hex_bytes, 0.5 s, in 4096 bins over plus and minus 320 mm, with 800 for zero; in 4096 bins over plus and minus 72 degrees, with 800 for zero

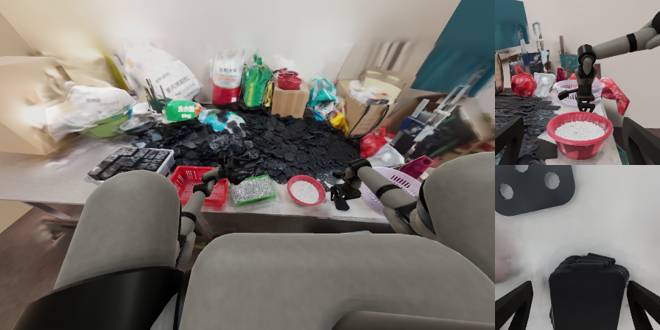R 488 655 385, -1 100 0, 100 1 7, 73. L 2 459 426, 96 -28 -1, -1 1 -100, 78. Base. Camera 677, 0 72 70, 100 0 0

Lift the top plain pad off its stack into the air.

8018067F480080080031C800800800800800800243800800800
